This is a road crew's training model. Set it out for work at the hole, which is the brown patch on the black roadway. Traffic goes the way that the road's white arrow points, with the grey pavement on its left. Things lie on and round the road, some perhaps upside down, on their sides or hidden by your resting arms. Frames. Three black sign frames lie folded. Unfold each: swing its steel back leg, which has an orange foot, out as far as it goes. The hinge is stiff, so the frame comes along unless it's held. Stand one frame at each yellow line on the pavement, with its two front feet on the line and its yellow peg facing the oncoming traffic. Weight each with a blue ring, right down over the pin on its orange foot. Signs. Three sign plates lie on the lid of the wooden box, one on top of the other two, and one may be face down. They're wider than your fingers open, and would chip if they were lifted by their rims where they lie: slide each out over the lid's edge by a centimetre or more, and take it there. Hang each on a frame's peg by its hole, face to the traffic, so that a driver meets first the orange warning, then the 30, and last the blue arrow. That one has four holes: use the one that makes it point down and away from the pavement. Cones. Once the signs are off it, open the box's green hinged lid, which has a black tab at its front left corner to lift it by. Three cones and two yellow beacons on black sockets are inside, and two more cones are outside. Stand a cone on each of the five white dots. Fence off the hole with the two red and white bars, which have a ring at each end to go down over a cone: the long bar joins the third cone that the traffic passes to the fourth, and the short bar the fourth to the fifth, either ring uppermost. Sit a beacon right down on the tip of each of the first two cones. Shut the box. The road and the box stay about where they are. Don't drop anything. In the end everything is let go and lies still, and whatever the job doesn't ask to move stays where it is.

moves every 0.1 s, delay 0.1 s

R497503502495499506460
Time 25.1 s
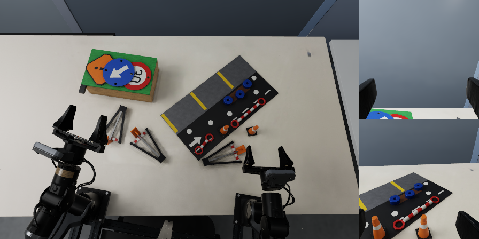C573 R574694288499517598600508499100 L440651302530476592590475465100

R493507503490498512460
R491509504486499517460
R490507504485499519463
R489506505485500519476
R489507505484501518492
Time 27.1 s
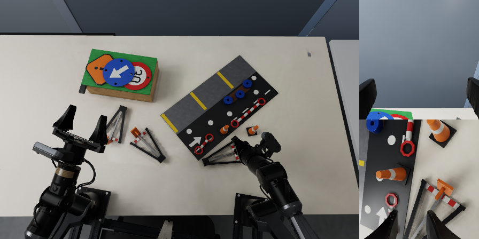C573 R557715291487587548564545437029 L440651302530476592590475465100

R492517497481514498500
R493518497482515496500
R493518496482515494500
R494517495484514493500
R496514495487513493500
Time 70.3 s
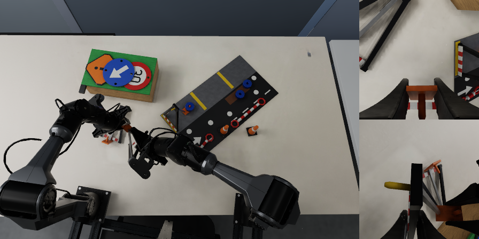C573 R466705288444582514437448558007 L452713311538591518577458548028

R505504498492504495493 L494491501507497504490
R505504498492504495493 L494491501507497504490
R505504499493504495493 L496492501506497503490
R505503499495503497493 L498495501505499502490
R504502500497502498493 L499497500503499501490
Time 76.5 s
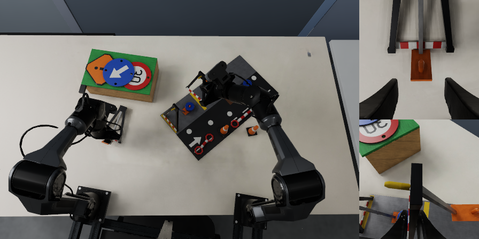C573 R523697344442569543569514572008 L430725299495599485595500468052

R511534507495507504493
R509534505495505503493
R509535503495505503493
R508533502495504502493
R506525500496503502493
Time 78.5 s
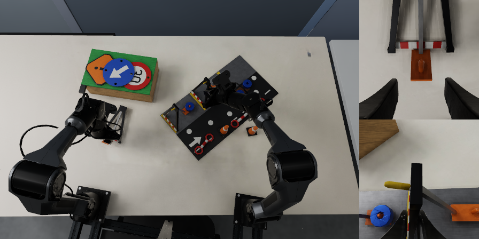C573 R529719348444569546575520563008 L430725299495599485595500468052

R500503497
R499501498
hold
hold
hold
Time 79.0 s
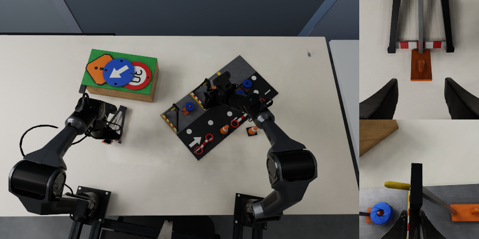C573 R529720347443569545576521562008 L430725299495599485595500468052

hold
hold
R500500500500500500527
R500500500500500500527
R500500500500500500519
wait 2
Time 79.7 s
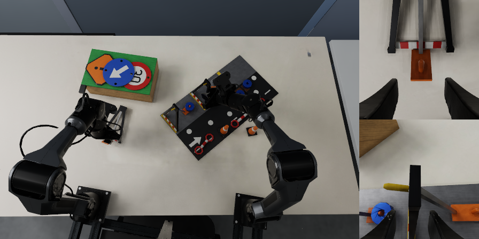C573 R529720347443569545575522562033 L430725299495599485595500468052

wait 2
R510490494
R519480488500498499500
R517482489
R524488494501496497500
R532493498501494495500
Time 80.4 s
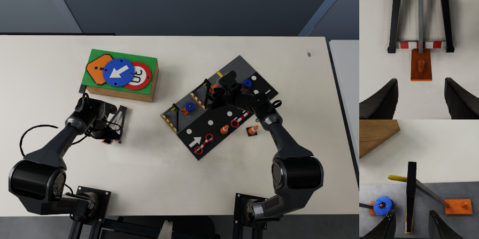C573 R534715345443569544574521564033 L430725299495599485595500468052

R532494500502494494500
R533500504503492493500
R535507507503491492500
R538513509503489492500
R539520508502489492500
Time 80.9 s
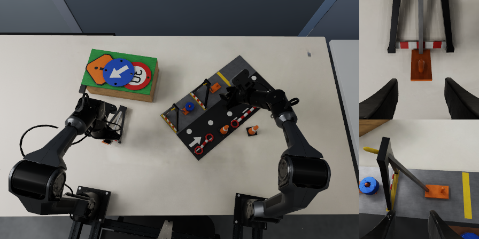C573 R547715346444572541570514570033 L430725299495599485595500468052

R538523508502489493500
R536524507502489494500
R533522507502489494500 L500507500
R529519506502490495500 L500513499
R525516504502491496500 L500516500
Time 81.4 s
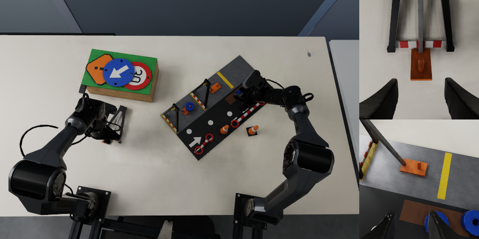C573 R562724349444575535560507580033 L430726298495599484595500468052

R520513503502493497500 L500516502
R514509502501495498500 L501512504
R511507502501495498500 L501512504
R510506502501496498500 L500512503
R510505502501496498500 L500512502
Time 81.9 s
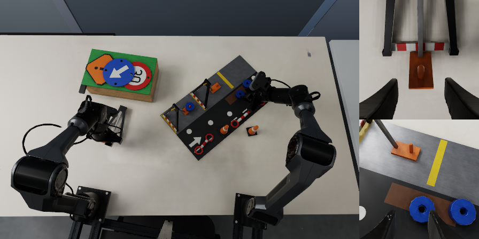C573 R569728350444576532554504584033 L430731298495599484595500468052

R509505502501497498500 L500512503
R509505502501497499500 L500511503
R509505502501497499500 L500511503
R509505502501497499500 L500511503
R506504501 L501508503
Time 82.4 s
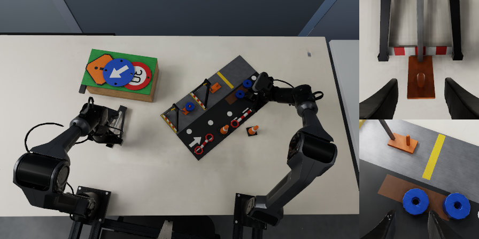C573 R573729351444576532551501586033 L430735297495599484595500468052

R503502501 L501505503
R501502501 L501503504
L500503504
L500503504
L501502504
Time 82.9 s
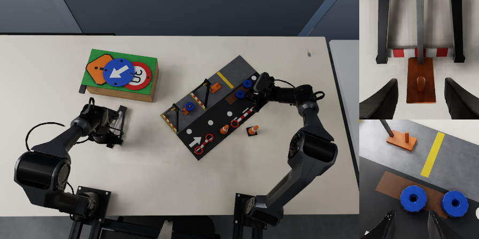C573 R574730351444576532550501587033 L430736297495599484595500468052

L501501503
L500501502
hold
hold
hold
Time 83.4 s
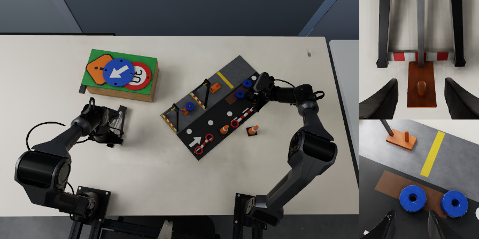C573 R574730351444577531549501587033 L430736298495599485595500468052

hold
R494506503500500500516
R490512506500500500516
R489514507501500500508
R488513509
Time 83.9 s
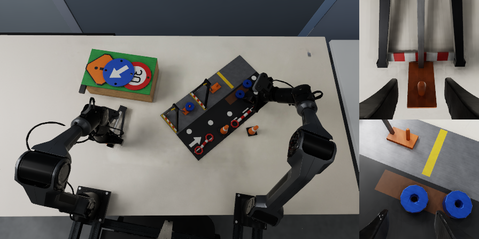C573 R573733351443577530549502587049 L430736298495599485595500468052

R492508508
R493507506
R493507505
R493507506
R493508505
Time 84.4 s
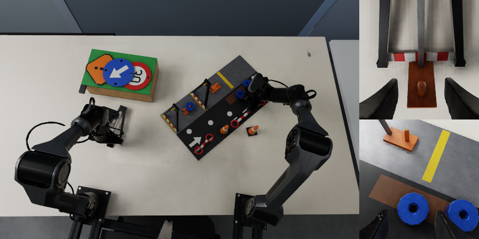C573 R570736353443577530548501588049 L430736298495599485595500468052

R493508505
R493507505
R495505504
R496503503
R498501503
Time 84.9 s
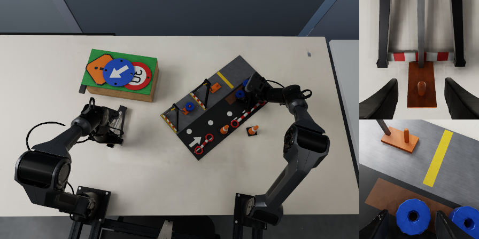C573 R568739354443577530548501588049 L430736298495599485595500468052

R498501503
R498501502
R498501502
R498501502
hold
hold
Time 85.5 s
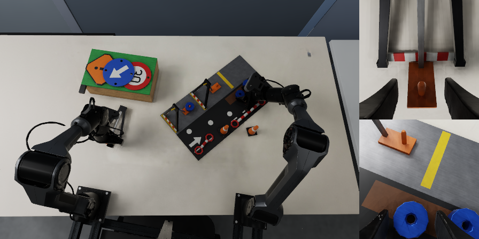C573 R568739355444576532549500587049 L430736298495599485595500468052

hold
R500501498
hold
hold
hold
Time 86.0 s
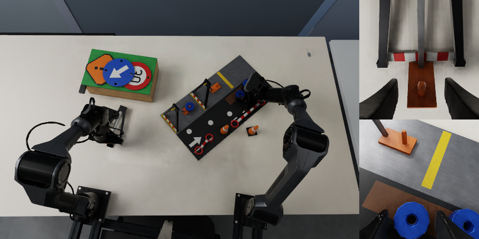C573 R567739355444576532549500587049 L430736298495599485595500468052

hold
R500500500500500500460
R500500500500500500460
R500500500500500500462
R500500500500500500462
R500500500500500500462
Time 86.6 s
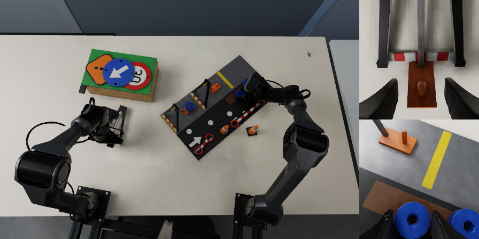C573 R567739355444576532549500587039 L430736298495599485595500468052

R497485502500499500490
R495471503500497500490
R483466509501493500490
R473463516503489501490
R474469515503490501490
R469477513503488501490
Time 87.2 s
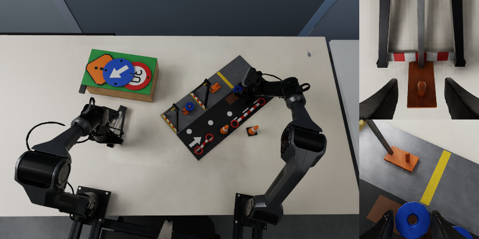C573 R562732358442576528542499591039 L430736298495599485595500468052

R467483512502487501490
R466486512502487500490
R476488508501491500490
R480490506501492500490
R482492505500493500490
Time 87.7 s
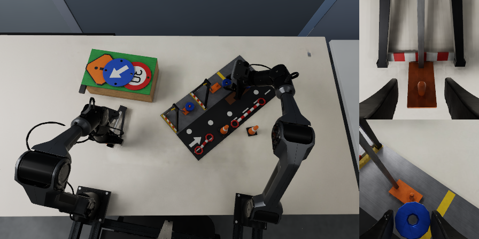C573 R550728362437575520527497596039 L430736298495599485595500468052

R482493506500493500490
R483492505500494500490
R487492503500495500490
R492495502
R495498502499498500490
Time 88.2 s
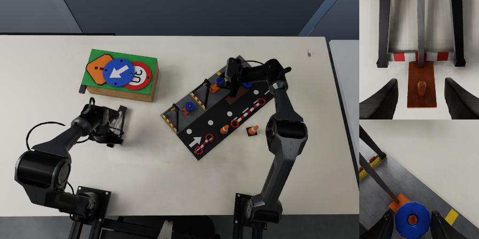C573 R544728364436576515519497598039 L430736298495599485595500468052

R496500502
R497501502498499499490
R496501502
R497498502
R498495502
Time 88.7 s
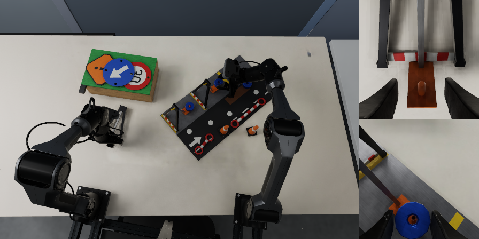C573 R543731364437577511517500598039 L430736298495599485595500468052

R499493503
R499492503
R499492503
R499493502
R499495500
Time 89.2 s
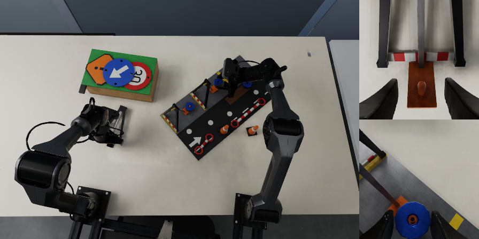C573 R543731364437577511518500598039 L430736298495599485595500468052

R500496500
R500497500
R500497500
R500498501
R500498501
hold
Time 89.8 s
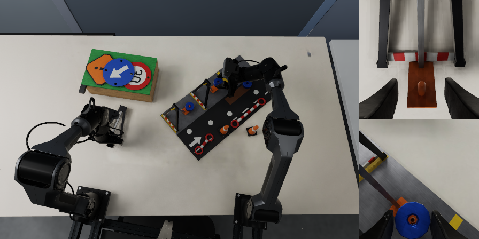C573 R542730364437577511517500598039 L430736298495599485595500468052

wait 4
R500506500
R501511500
R501514501
R501515501
R500517500
R500517500
R500518500
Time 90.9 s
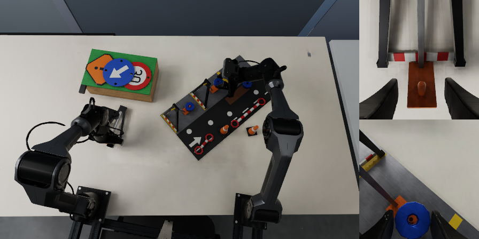C573 R543732365437577512517499599039 L430736298495599485595500468052

R500518500
R500518499
R500515499
R501511500
R500509500
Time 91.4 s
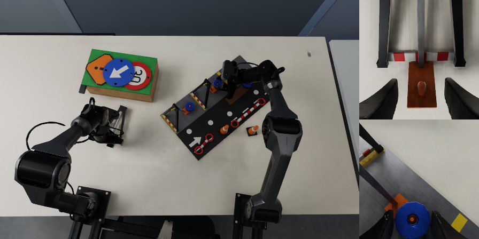C573 R543735364437577511517499599039 L430736298495599485595500468052

R500508500
R500508500
R501508500
R501507499
R501505499
R501503500
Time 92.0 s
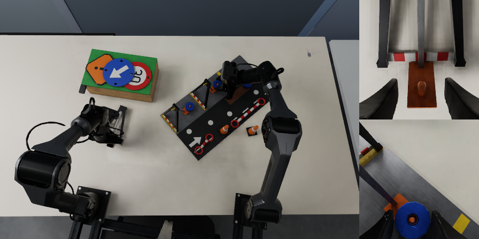C573 R542736364437577511517499599039 L430736298495599485595500468052

hold
hold
hold
hold
R500499500500500500514 L500500500501500500460
R500499500500500500508 L500500500501500500460
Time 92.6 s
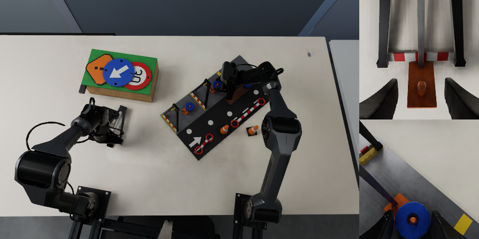C573 R542737364437577511517500599039 L430736298495599485595500468045

R500499500500500500506 L500500500500500500463
L500500499500500500474
L500500499500500500474
L500500500500500500474
hold
R509488499 L498484501502502501490
R519476498501501499500 L496468503504503501490
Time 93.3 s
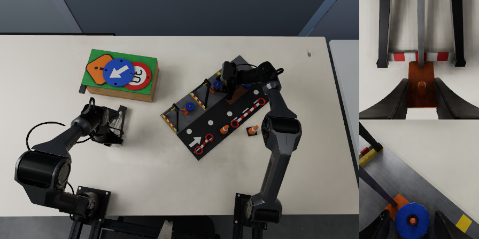C573 R542737364436576511517500598047 L430736298495599485595500467028

R523458502504501496500 L488457507509507503490
R523446506507502494500 L483454511513510505490
R512445505508501492500 L482460514515512506490
R503450502508500492500 L482467514515511506490
R497456500507499492500 L483473513513510505490
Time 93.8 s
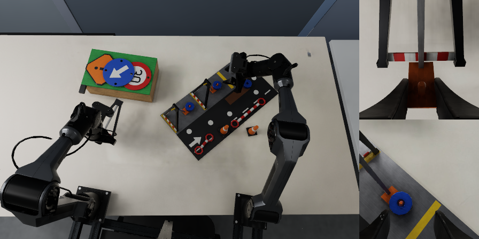C573 R549721367440578518519491598047 L426724300490599498591508459028

R495472498504499494500 L488482508509506504490
R490472495505498494500 L488484509509506504490
R487469492506497493500 L487484511511507505490
R485464491507496492500 L485481514513508505490
R488474492505497494500 L489484512511506504490
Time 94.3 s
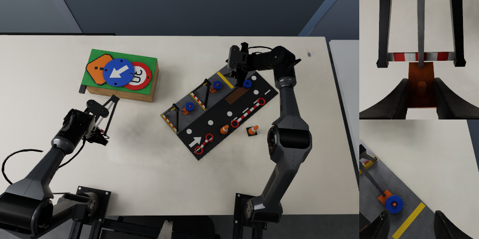C573 R546704366448581526514478596047 L419716303483598513584521449028

R486476489505497493500 L489486512511506504490
R484474486505496492500 L489486513512507505490
R480470483506494491500 L487484515513509506490
R485479487504496494500 L490486514510507504490
R484480485505495494500 L492487514510507504490
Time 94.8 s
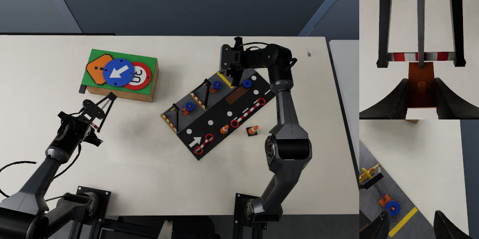C573 R539691362454583531505468595047 L415712306479594527576534444028

R482478482506495493500 L493488515511508505490
R479475478507494492500 L492487517513509506490
R483482484505495494500 L494488515510507504490
R484484483505495494500 L495488515510508504490
R483484479506494493500 L497488516511509504490
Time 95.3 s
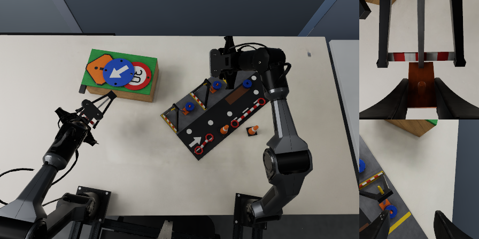C573 R531681355458584535493459591047 L412710310476589539566545440028

R480480474507493491500 L497488517512511505490
R484485481506495494500 L499489515510508503490
R485486480506495494500 L501489515509509503490
R485487476506494493500 L503490516510510503490
R482484472508493492500 L504490517511512504490
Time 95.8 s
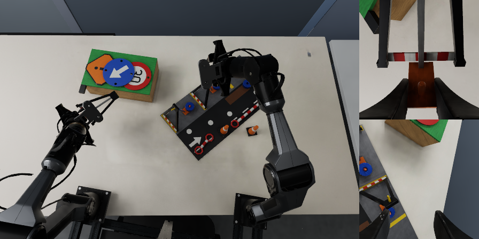C573 R525673346461584538482453586047 L411709314477584549556553437028

R485488480506494494500 L503490515509509503490
R487489479507494494500 L506490515509510503490
R486489474507493493500 L509491515509511502490
R485487469509491492500 L512492516509514503490
R484486466510490492500 L515492517509515502490
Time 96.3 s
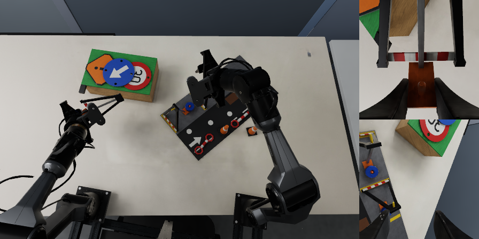C573 R517666333465584542465447577047 L413708318482578560541562433028

R486488465510490492500 L518493517510516502490
R488491467510490492500 L518494515509515501490
R490493467511490492500 L522495514508516501490
R491494465511489492500 L526497514508517501490
R493496471510490493500 L524498512506515500490
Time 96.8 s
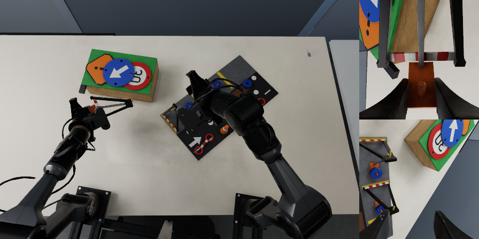C573 R512661319466582546449443564047 L419708322492572569525569432028

R494498469511489492500 L529499511506517499490
R495500466512488492500 L533499510506519498490
R496501474510490493500 L529498508505516498490
R498505474511490493500 L533498507505517499490
R498509470512488492500 L538498506505519498490
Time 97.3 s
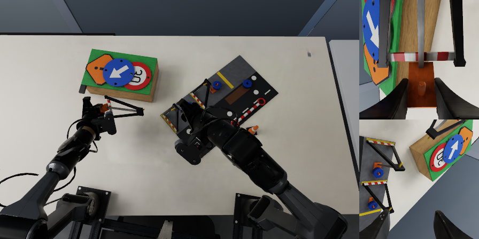C573 R509660302466578552432442544047 L430710325510567574506573432028

R498508478509491494500 L531498504504515498490
R499512479510490494500 L534497503505517497490
R499518477512488493500 L539497501505519497490
R499515482510490494500 L532497501504515497490
R499520485509491494500 L533496500504515497490
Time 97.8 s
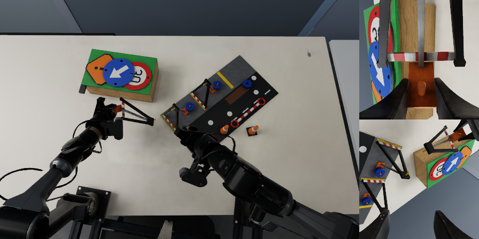C573 R509666290465575556420445523047 L443711325528564572491576436028

R499526485510490494500 L534496500503516497490
R499529485509490494500 L535496500503516497490
R500533488508491494500 L537494499504516496490
R500535489507492495500 L539491499505516495490
R500534491506493496500 L537489500505516495490
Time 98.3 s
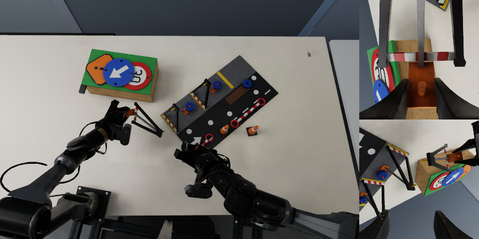C573 R510676284465573559413451508047 L453712323542562566479578441028

R500532493504495497500 L540488499505518495490
R500530495503496497500 L545486498506520495490
R500521496502497498500 L537487499505516495490
R499511498502498499500 L538486497505516495490
R497503500 L541485496506517495490
